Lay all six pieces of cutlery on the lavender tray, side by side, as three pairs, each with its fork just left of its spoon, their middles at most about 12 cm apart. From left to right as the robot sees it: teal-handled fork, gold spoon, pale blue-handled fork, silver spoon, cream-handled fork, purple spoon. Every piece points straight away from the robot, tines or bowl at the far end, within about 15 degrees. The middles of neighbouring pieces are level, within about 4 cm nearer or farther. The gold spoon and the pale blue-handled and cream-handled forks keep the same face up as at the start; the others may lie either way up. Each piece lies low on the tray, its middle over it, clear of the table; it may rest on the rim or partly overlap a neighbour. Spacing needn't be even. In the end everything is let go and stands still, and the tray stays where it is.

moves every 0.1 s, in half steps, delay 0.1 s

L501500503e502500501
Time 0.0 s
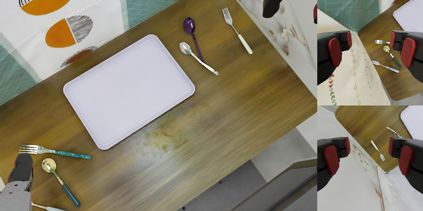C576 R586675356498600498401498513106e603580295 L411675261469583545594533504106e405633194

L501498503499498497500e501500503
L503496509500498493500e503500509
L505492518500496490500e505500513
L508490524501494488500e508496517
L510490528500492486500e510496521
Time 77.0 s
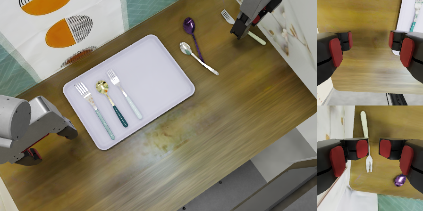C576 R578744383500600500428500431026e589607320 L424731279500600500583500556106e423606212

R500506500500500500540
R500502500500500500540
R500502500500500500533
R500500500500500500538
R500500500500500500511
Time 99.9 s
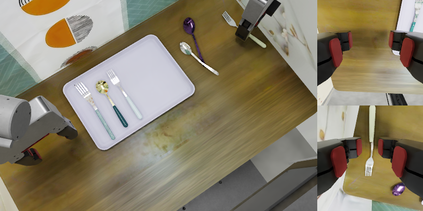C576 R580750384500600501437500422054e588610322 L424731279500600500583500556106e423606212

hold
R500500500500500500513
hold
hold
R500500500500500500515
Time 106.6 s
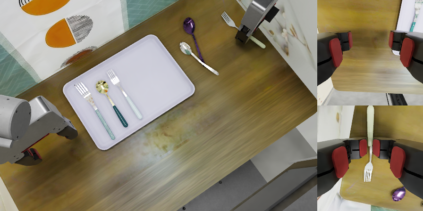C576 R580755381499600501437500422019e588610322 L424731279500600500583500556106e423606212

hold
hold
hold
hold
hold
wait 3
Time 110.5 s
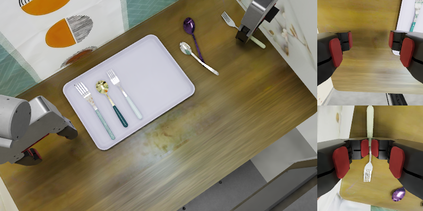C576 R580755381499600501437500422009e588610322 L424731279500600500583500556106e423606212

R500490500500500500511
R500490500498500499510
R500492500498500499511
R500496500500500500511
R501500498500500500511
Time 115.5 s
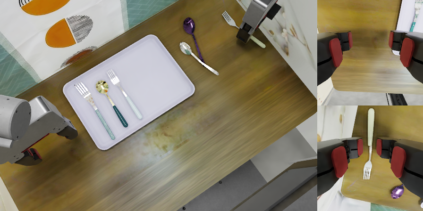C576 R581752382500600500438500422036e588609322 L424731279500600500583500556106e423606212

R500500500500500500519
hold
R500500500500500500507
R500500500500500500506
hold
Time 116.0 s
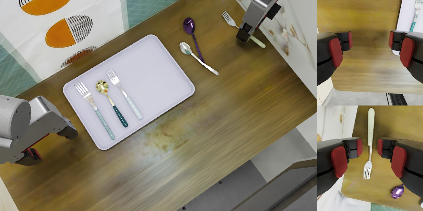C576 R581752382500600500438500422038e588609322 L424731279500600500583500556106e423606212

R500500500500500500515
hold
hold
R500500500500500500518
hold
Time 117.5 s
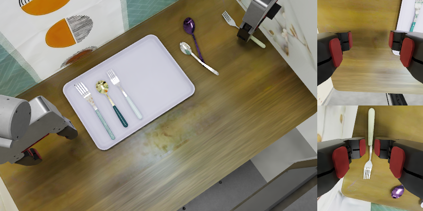C576 R581752382500600501438500422042e588609321 L424731279500600500583500556106e423606212

hold
R500500500500500500506
R500500500500500500507
hold
R500500500500500500514
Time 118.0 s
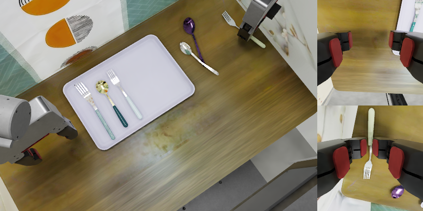C576 R581752382500600501438500422038e588609321 L424731279500600500583500556106e423606212

hold
hold
R500500500500500500519
hold
R500500500500500500507
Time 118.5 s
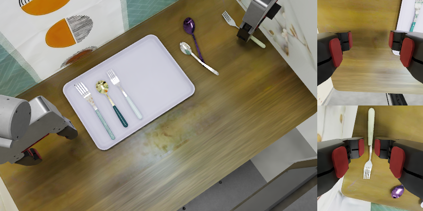C576 R581752382500600501438500422039e588609321 L424731279500600500583500556106e423606212

R500500500500500500510
hold
R500500500500500500508
R500500500500500500506
hold
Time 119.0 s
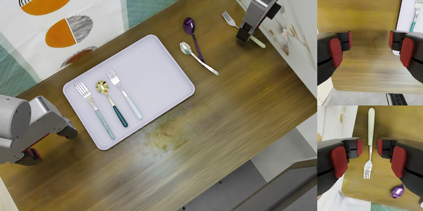C576 R581752382500600501437500422038e588609321 L424731279500600500583500556106e423606212

R500500500500500500514
hold
hold
R500500500500500500518
hold
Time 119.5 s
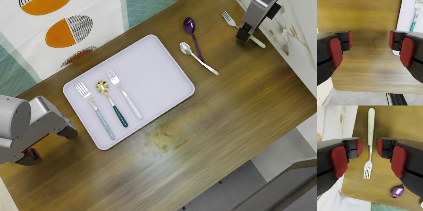C576 R581752382500600501437500422044e588609321 L424731279500600500583500556106e423606212

R500500500500500500507
R500500500500500500510
hold
R500500500500500500511
hold
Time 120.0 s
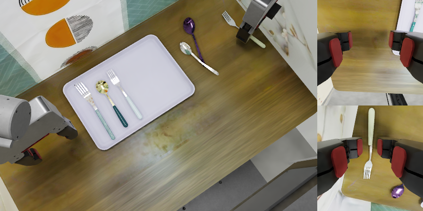C576 R581752382500600501437500422049e588609321 L424731279500600500583500556106e423606212

hold
R500500500500500500511
hold
hold
R500500500500500500516
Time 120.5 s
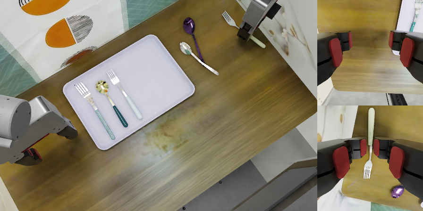C576 R581752382500600501437500422040e588609321 L424731279500600500583500556106e423606212

hold
R500500500500500500509
R500500500500502500506
hold
R500500500500500500515
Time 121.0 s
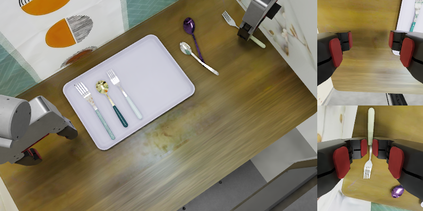C576 R581751382500600501437500422038e588609321 L424731279500600500583500556106e423606212

hold
hold
R500500500500500500517
hold
R500500500500500500508
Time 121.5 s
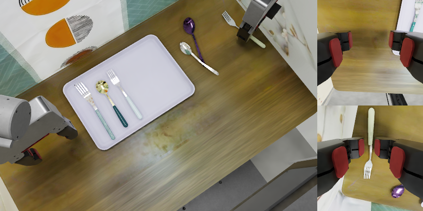C576 R581751382500600501437500422040e588609321 L424731279500600500583500556106e423606212

R501500498500500500515
hold
R500500500500500500514
hold
hold
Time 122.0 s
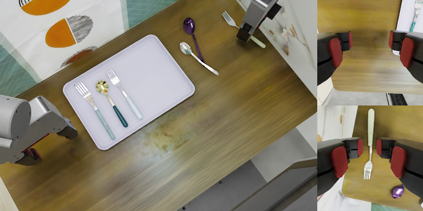C576 R581752382500600500437500422036e588609321 L424731279500600500583500556106e423606212

R500500500500500500519
hold
R500500500500500500507
R500500500500500500507
hold
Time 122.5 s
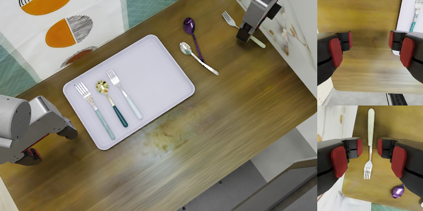C576 R581752382500600501437500422039e588609321 L424731279500600500583500556106e423606212

R500500500500500500512
hold
hold
R500500500500500500514
hold
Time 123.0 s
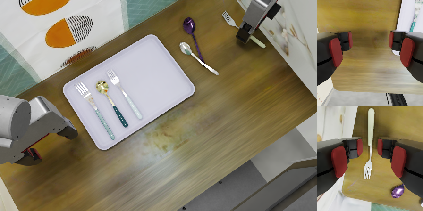C576 R581752382500600501437500422046e588609321 L424731279500600500583500556106e423606212

hold
R500500500500500500513
hold
R500500500500500500512
hold
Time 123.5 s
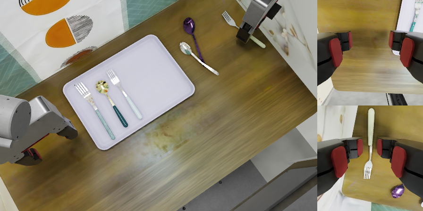C576 R581752382500600501437500422048e588609321 L424731279500600500583500556106e423606212

hold
R500500500500500500512
hold
hold
R500500500500500500515
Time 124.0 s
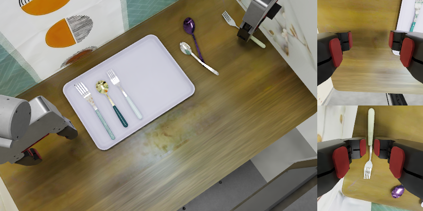C576 R581752382500600501437500422041e588609321 L424731279500600500583500556106e423606212

hold
R502500501500500500508
R500500500500500500506
hold
R500500500500500500511
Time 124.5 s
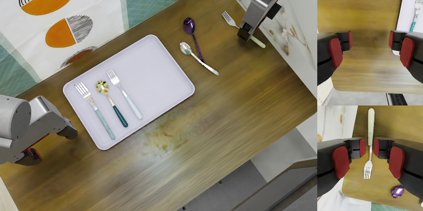C576 R581751382500600501437500422040e588609321 L424731279500600500583500556106e423606212

R500500500500500500506
hold
R500500500500500500512
hold
hold
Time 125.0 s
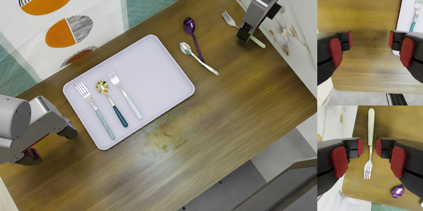C576 R581751382500600501437500422036e588609321 L424731279500600500583500556106e423606212

R500500500500500500518
hold
R500500500500500500506
R500500500500500500511
hold
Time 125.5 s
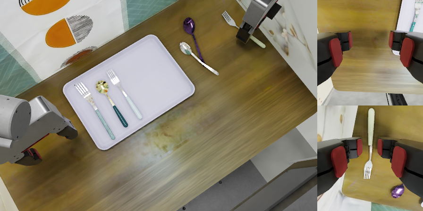C576 R581751382500600501437500422043e588609321 L424731279500600500583500556106e423606212

R500500500500500500507
R500500500500500500508
hold
R500500500500500500513
hold
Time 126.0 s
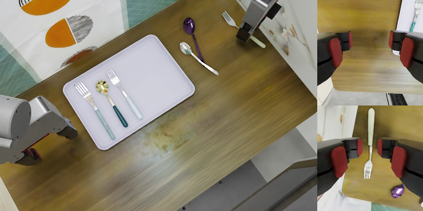C576 R581751382500600501437500422049e588609321 L424731279500600500583500556106e423606212

hold
R500500500500500500519
hold
R500500500500500500506
R500500500500500500508
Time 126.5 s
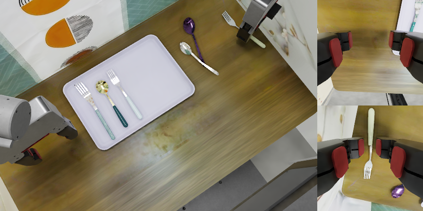C576 R581751382500600501437500422046e588609321 L424731279500600500583500556106e423606212

hold
R500500500500500500511
hold
hold
R500500500500500500513
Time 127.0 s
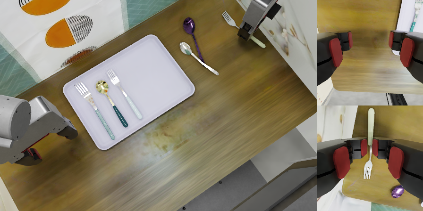C576 R581751382500600501437500422037e588609321 L424731279500600500583500556106e423606212

hold
R502500501500500500505
R500500500500500500516
hold
R500500500500500500510
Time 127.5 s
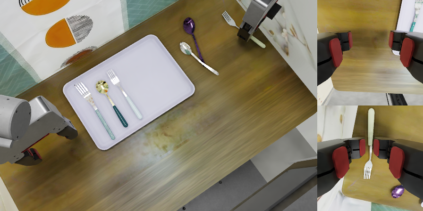C576 R581752382500600501437500422041e588609321 L424731279500600500583500556106e423606212

hold
hold
R500500500500500500513
hold
hold
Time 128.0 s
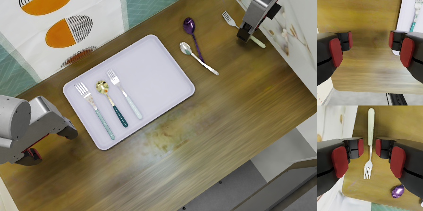C576 R581752382500600501437500422038e588609321 L424731279500600500583500556106e423606212

R500500500500500500512
hold
R500500500500500500510
hold
hold
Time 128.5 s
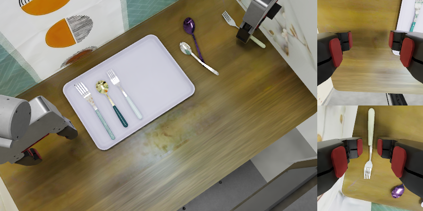C576 R581751382500600501437500422036e588609321 L424731279500600500583500556106e423606212

R500500500500500500514
hold
hold
R500500500500500500515
hold
